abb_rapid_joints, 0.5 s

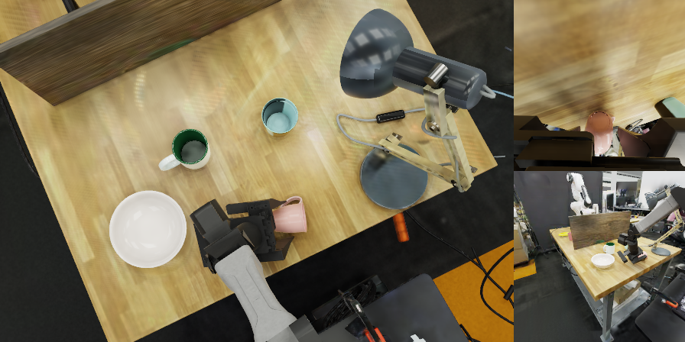R joints 5 132 86 -41 31 -66, 414 -86 37, 10 -51 -85, 93 -26 26, 74. Camera 388 -4 1135, 13 -7 -99, -48 -88 0
MoveAbsJ [5.1,131.7,86.2,-41.0,31.3,-66.5], vmax, fine, tool0;
g_MoveTo 74.0;

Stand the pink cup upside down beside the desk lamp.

MoveAbsJ [4.5,132.6,85.7,-39.5,31.2,-67.0], vmax, fine, tool0;
